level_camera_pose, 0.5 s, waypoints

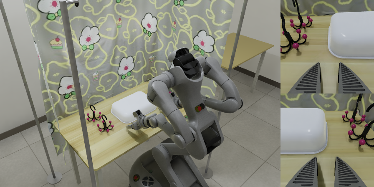R 185 1257 1630, -49 65 58, 77 0 64, 49. L -77 1256 1408, -49 65 58, 76 0 64, 49. Camera 1286, 0 56 83, 100 0 0
R546814658451565558577500564049 L481814602451565558576500564049

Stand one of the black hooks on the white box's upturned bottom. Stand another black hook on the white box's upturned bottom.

R550791668452552570582500557063 L469791599442553562573500568044
